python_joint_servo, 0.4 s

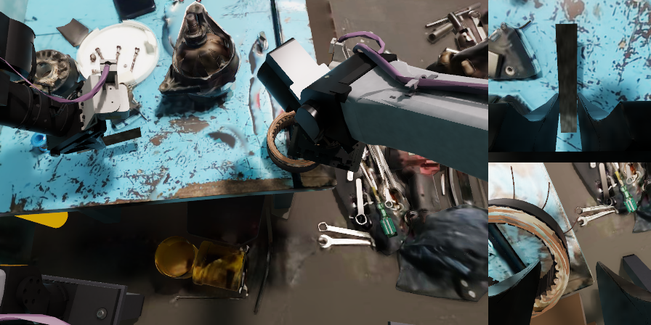R joints 44 111 72 -42 23 54, 286 -91 22, 37 -18 -91, -23 -97 10, 57. L joints 5 84 46 -39 27 74, 268 291 47, 24 -42 -87, -94 -34 -9, 18. Camera 54 -17 562, 35 10 -93, 12 -99 -6
right.servo_j([0.762, 1.935, 1.250, -0.732, 0.400, 0.940])
right.gripper.move(0.057)
left.servo_j([0.095, 1.467, 0.802, -0.686, 0.464, 1.286])
left.gripper.move(0.018)

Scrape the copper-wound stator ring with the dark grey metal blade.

right.servo_j([0.776, 2.001, 1.424, -0.926, 0.459, 1.392])
right.gripper.move(0.058)
left.servo_j([0.107, 1.486, 0.732, -0.715, 0.421, 1.305])
left.gripper.move(0.004)
